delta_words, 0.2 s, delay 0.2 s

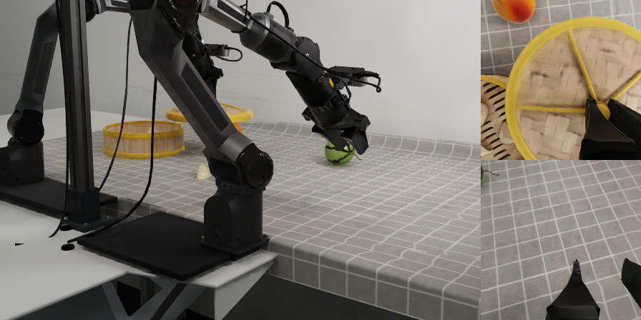R 202 212 1077, 52 76 39, 60 0 -80, 45. L -79 180 1529, 26 94 23, 67 0 -74, 15. Camera 336, 0 22 98, 100 0 0

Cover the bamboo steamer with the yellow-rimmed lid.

R right 0 open 1 L left 61 down 1 away 31 ccw 5 close 15
